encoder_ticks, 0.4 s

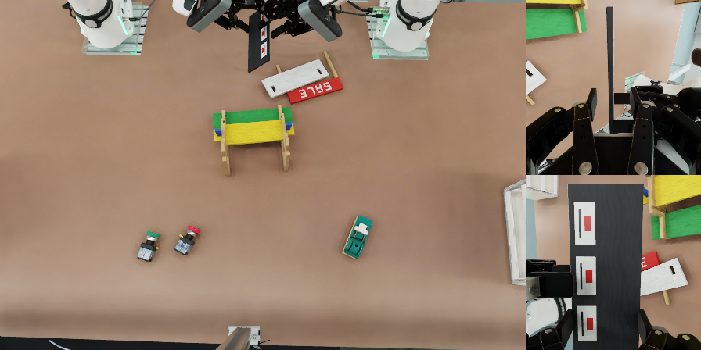R joints 75 -13 -5 -143 60 165 14, 213 17 313, 0 70 -71, -1 -71 -70, 71. L joints -77 -23 18 -149 -56 162 -11, 257 45 337, 0 -72 -70, 0 -70 72, 44. Camera 891 38 1033, -34 -1 -94, -1 100 0
2903,1901,1986,420,2735,3930,2210,71,1171,1789,2253,353,1415,3887,1919,44

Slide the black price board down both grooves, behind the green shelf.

2903,1901,1986,420,2736,3930,2210,31,1172,1779,2253,345,1417,3886,1917,44
